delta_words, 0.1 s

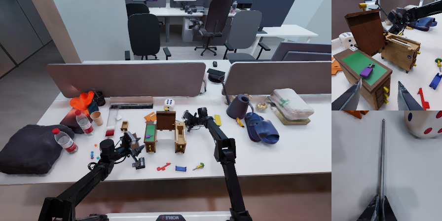R 155 851 690, -62 65 44, 43 -18 89, 5. L -128 682 414, 76 21 62, 63 1 -78, 50. Camera 865, 1 72 69, 100 -1 0

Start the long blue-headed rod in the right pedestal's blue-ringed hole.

R right 3 up 8 near 1 close 5 L right 0 open 1
